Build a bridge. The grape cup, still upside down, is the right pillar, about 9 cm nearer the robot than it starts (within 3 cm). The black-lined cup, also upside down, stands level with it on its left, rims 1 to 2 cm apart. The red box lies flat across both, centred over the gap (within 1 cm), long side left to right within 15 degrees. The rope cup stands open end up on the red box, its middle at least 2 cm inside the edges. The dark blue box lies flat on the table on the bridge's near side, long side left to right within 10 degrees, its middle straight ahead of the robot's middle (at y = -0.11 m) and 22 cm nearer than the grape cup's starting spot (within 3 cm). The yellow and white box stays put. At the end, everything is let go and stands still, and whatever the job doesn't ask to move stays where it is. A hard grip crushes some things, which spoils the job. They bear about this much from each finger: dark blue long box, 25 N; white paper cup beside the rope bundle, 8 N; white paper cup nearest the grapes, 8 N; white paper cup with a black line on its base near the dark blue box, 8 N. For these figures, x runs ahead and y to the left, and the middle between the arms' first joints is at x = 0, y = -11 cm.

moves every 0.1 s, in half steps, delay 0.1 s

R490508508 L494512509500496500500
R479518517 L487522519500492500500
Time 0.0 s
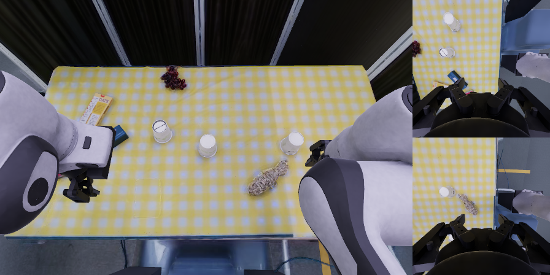C567 R561638281502600496500496400085e559551166 L437636285500600500499500400085e435551167

R451538537 L473550543500482500500
R426558555 L459578562500474500500
R399580573500502502500 L444610581498464500500
R383596586 L435630593496460499500
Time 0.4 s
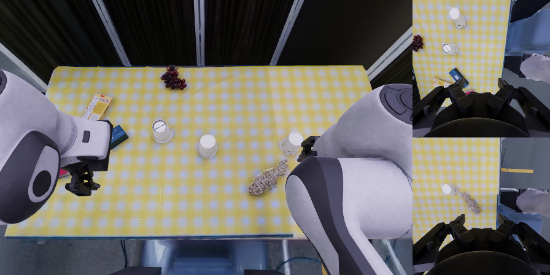C567 R556642286503600498501498400085e559549171 L433640290500600502507502400085e436548173

R378600590497504503490 L431638598494458500485
R379600595497504503490 L431638602494458500485
R376602598497504505493 L430634610494456500488
R375602602497504505500 L429634616496454501500
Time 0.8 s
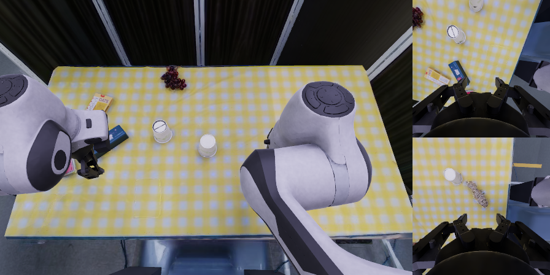C567 R540655297503600500501500400075e558544190 L424658302500600502527502404071e435543195

R375602600497504505500 L426636621496454501500
R376602598497504505500 L424640621496454501500
R377604601 L429634616496458501500
R379606603 L435626609498460501500
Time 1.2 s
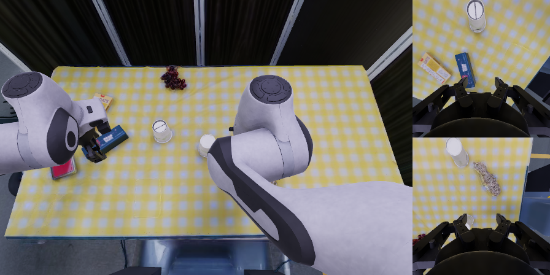C567 R523668310500600500501500400075e554544213 L414675317500600501548501412070e431545221

R385602601 L450602590498468500500
R393598596500502500500 L461578573500476500500
R414582579 L477548550500484500500
R435564562 L485526533500490500500
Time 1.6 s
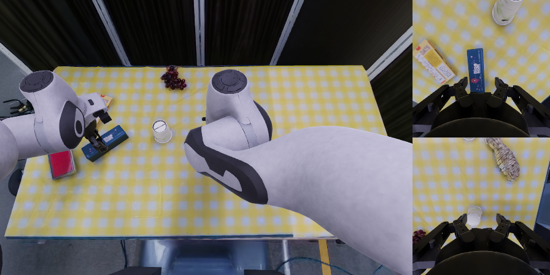C567 R507680322499600500501500400075e550550234 L407690327500600499560500420070e428552240

R460542541 L493512521502494500500
R478524528 L497506514
R491514518 L498504510
R497508512 L498506510
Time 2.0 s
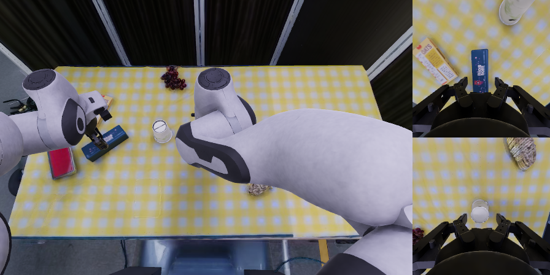C567 R501686327499600499500499400075e547555243 L406691330499600499562500421070e427554243

R498508508 L498506508
R499508504 L499506506
R500508502 L499506504
R500506502 L501504502
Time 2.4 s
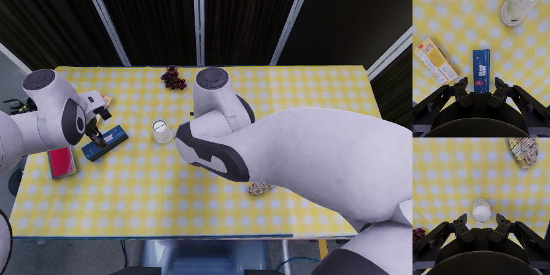C567 R500686328500600500500500400075e547556244 L406692330499600500563500422070e427554244

hold
hold
hold
hold
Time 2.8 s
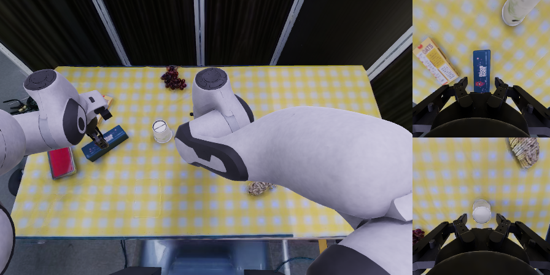C567 R500687329500600500500500400075e546556245 L406692331499600500563500422070e427554244

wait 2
R500504500
R500510500
R498514501
R498518501
R497522503
R497518503
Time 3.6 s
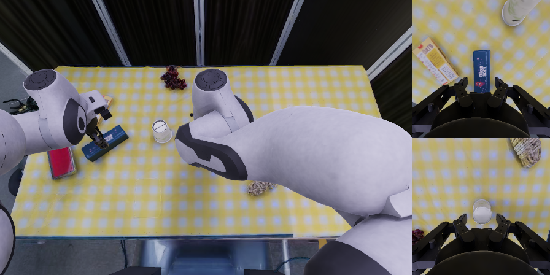C567 R500688329500600500500500400075e546557246 L406692331499600500563500422070e427554244

R497520503
R499520504
R499516504
R500518502
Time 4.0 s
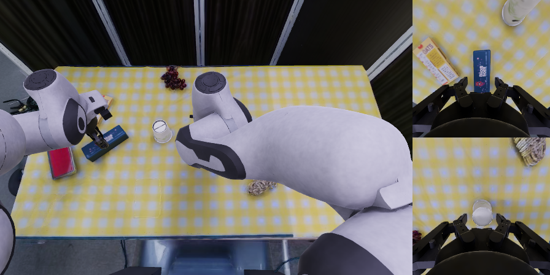C567 R500691329500600500500500400075e546558247 L406692331499600500563500422070e427554244

R500518502
R498516501
R498518501500502500483
R498520501500502500483
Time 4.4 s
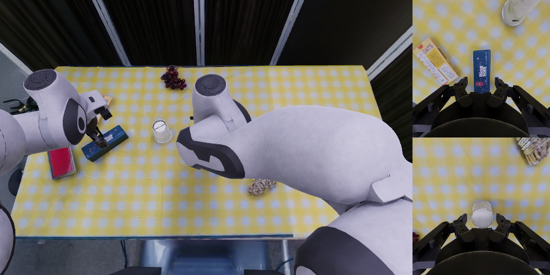C567 R500693329500600500500500400073e545559248 L406692331499600500563500422070e427554244

R500518502500502500487
R500518502
R499518504
R499518504
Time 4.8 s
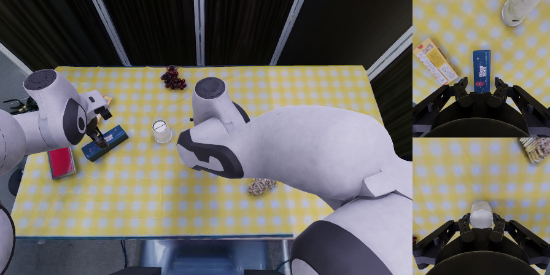C567 R500696329500600500499500400058e545560250 L406692331499600500563500422070e427554244

R499520504
R500518502
R500518502
R500516502
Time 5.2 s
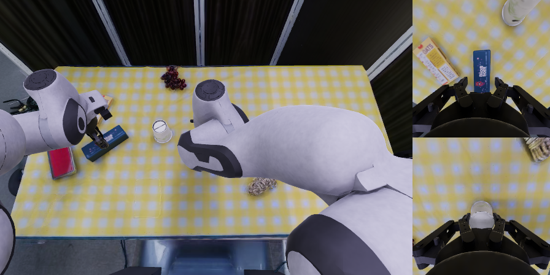C567 R500698329500600500499500400058e545561251 L406692331499600500563500422070e427554244

R499514504
R499516504
R499518504
R499522504
R500524502
R500500500
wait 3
R500494498
R501488496
R500480477
R501472457
R502470420
